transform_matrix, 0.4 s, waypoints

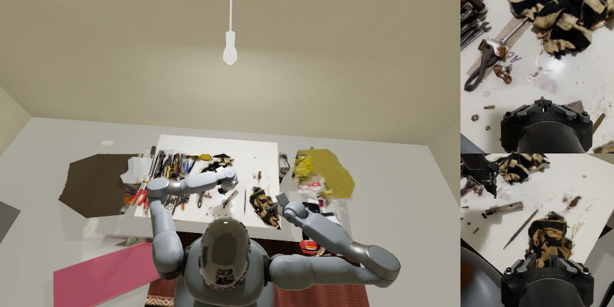R 376 -210 135, 40 30 -87, 59 -81 0, 24. L 473 53 52, 12 9 -99, 61 -79 0, 4. Camera -120 -14 1376, 56 3 -83, 8 -100 1
right matrix: 0.700 0.593 0.398 0.376 0.513 -0.805 0.297 -0.210 0.497 -0.003 -0.868 0.135; gripper: 0.024
left matrix: 0.785 0.608 0.116 0.473 0.602 -0.794 0.087 0.053 0.145 0.001 -0.989 0.052; gripper: 0.004

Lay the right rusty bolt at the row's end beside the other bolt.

right matrix: 0.701 0.592 0.398 0.377 0.513 -0.806 0.297 -0.210 0.496 -0.004 -0.868 0.135
left matrix: 0.898 0.420 0.131 0.381 0.415 -0.908 0.064 0.009 0.146 -0.003 -0.989 0.051; gripper: 0.000
